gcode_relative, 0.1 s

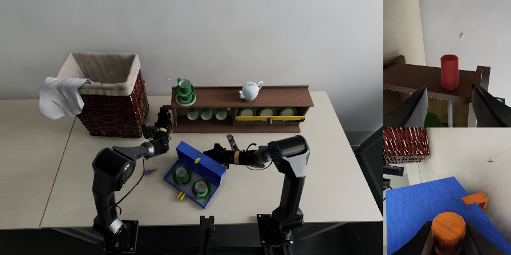R 293 -53 88, 26 89 -37, -19 -33 -93, 29. L 471 121 167, 95 -6 -31, 31 -1 95, 43. Camera -158 4 998, 55 0 -83, -3 -100 -3

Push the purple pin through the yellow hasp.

T1 G91 G1 X-7.4 Y5.1 Z5.9 A-4.3 B-5.7 C0.2 S18.0
T2 G91 G1 X0.0 Y0.0 Z0.0 A0.0 B0.0 C0.0 S44.0
